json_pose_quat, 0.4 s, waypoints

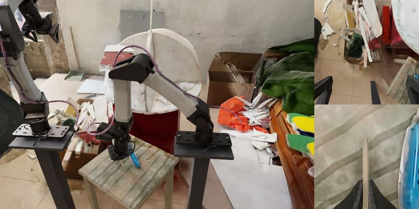R 79 39 419, 30 19 -94, 51 -86 -1, 6. L 281 363 900, 48 3 -87, 2 -100 -2, 90. Camera -647 -187 1158, 85 6 -52, 7 -100 0
{"right": {"position": [0.079, 0.039, 0.419], "rotation": [0.053, -0.949, -0.260, -0.171], "gripper": 0.006}, "left": {"position": [0.281, 0.363, 0.900], "rotation": [0.012, -0.968, -0.008, -0.250], "gripper": 0.090}}

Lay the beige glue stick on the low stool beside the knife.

{"right": {"position": [0.086, 0.042, 0.404], "rotation": [0.049, -0.948, -0.247, -0.195], "gripper": 0.000}}
